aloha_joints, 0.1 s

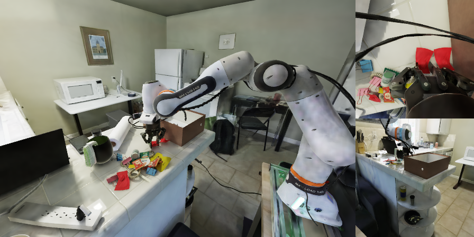R joints 1 37 19 -84 -13 120 -131, 691 185 12, 0 0 -100, -46 -89 0, 37. Camera 262 676 471, 45 -79 -42, -86 -51 2
[0.011, 0.652, 0.325, -1.460, -0.223, 2.090, -2.284, 0.42]

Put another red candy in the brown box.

[0.005, 0.625, 0.339, -1.394, -0.203, 2.000, -2.299, 0.00]
